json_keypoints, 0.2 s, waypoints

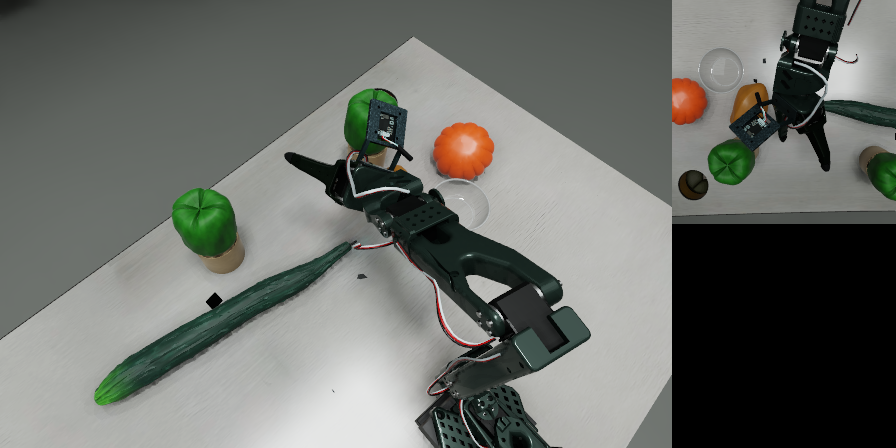R 299 -58 113, 79 -16 -59, -52 -68 -51, 78. Camera 74 139 553, 34 -30 -89, -64 -77 2
{"arm": {"points": [204.4, -38.8, 183.5, 324.9, -24.5, 137.9, 273.7, -91.6, 87.4]}}

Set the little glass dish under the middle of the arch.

{"arm": {"points": [199.7, -53.6, 190.9, 316.6, -50.2, 138.2, 260.8, -102.3, 89.2]}}
